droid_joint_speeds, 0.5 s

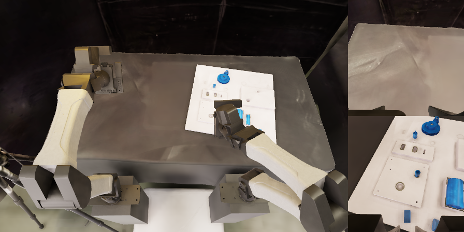R joints 27 57 27 -18 17 18, 237 -169 50, 71 4 -71, 5 -100 0, 24. L joints -1 73 72 -43 -1 -1, 333 248 212, 72 0 -69, 0 -100 0, 73. Camera -145 14 821, 51 0 -86, -1 -100 -1

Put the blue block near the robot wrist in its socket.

[-0.07, 0.19, 0.01, 0.21, -0.05, -0.07, 0.65, 0.00, 0.00, 0.00, 0.00, 0.00, 0.00, 0.01]
